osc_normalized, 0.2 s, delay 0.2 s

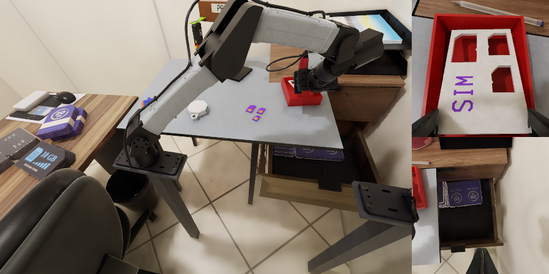R 275 -353 329, 50 0 -87, -1 -100 0, 0. L 359 -118 53, 65 11 -75, 20 -98 3, 67. Camera -241 4 438, 62 29 -73, 28 -95 -14

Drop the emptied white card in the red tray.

[0.000, 0.000, 0.000, 0.000, 0.000, 0.000, 1.00, 0.003, 0.000, 0.003, -0.004, 0.001, -0.005, 0.48]
